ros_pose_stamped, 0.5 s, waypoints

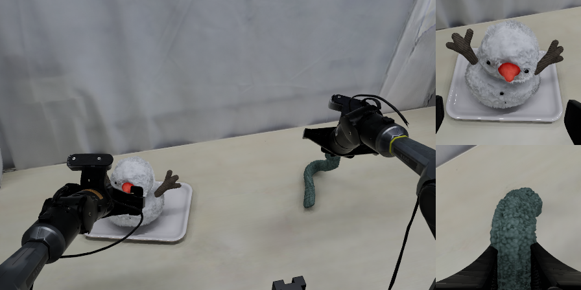R 432 -309 215, 57 -14 -81, -40 -91 -13, 22. L 374 199 230, 75 -20 -64, -26 -96 -1, 100. Camera -255 104 896, 73 -15 -66, -20 -98 0
right_pose: {position: {x: 0.4317, y: -0.3091, z: 0.2150}, orientation: {x: 0.927, y: -0.216, z: 0.308, w: 0.002}}
right_gripper: {position: 0.0216}
left_pose: {position: {x: 0.3741, y: 0.1985, z: 0.2300}, orientation: {x: 0.896, y: -0.121, z: 0.423, w: 0.054}}
left_gripper: {position: 0.0998}

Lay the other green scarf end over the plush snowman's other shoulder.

right_pose: {position: {x: 0.4240, y: -0.2862, z: 0.2925}, orientation: {x: 0.913, y: -0.171, z: 0.367, w: -0.042}}
right_gripper: {position: 0.0000}
left_pose: {position: {x: 0.3741, y: 0.1986, z: 0.2300}, orientation: {x: 0.896, y: -0.121, z: 0.423, w: 0.054}}
